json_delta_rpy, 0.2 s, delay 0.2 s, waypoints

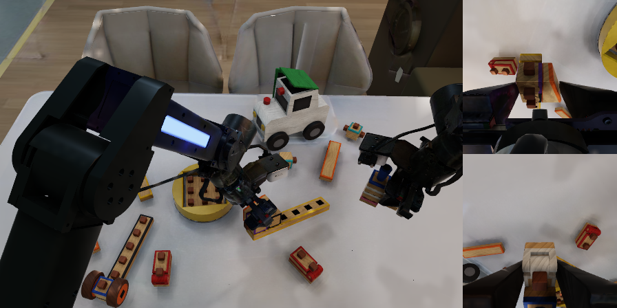R 316 -294 177, 16 20 -96, -79 62 0, 31. L 352 -68 95, -5 -45 -89, 90 36 -24, 58. Camera 5 27 702, 64 -7 -76, -11 -99 0

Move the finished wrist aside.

{"right": {"position": {"x": -0.5, "y": -0.1, "z": -0.5}, "rotation": {"roll": 0.4, "pitch": -0.3, "yaw": 0.3}, "grip": 0.00}, "left": {"position": {"x": -0.8, "y": 2.7, "z": 17.2}, "rotation": {"roll": 1.4, "pitch": 5.9, "yaw": 9.1}, "grip": 0.20}}
